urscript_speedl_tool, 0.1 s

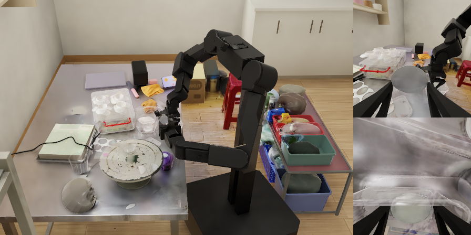R -29 1263 1780, -5 100 1, -30 -2 95, 65. L -58 1066 1514, -34 -2 94, 94 0 34, 51. Camera 1278, 0 56 83, 100 0 0

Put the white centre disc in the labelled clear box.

speedl(in_tool([0.000, 0.000, 0.000, 0.00, 0.00, 0.00]), a=5) # right
rq_move(89) # right
speedl(in_tool([0.000, 0.000, 0.000, 0.00, 0.00, 0.00]), a=5) # left
rq_move(138) # left
